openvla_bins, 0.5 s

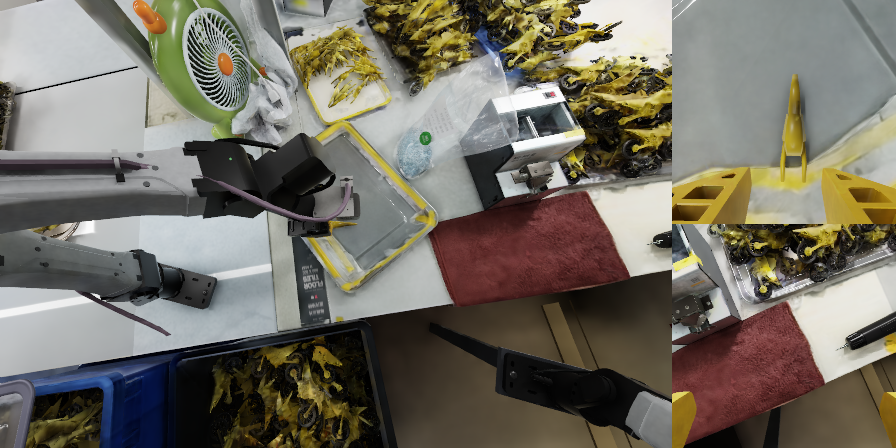R 495 -37 220, 18 -21 96, 97 20 -14, 94. L -19 -16 505, 47 19 86, 4 97 -23, 35. Camera 540, -7 -26 -96

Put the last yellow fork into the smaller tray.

128 128 128 128 128 128 255 137 134 147 124 116 134 97
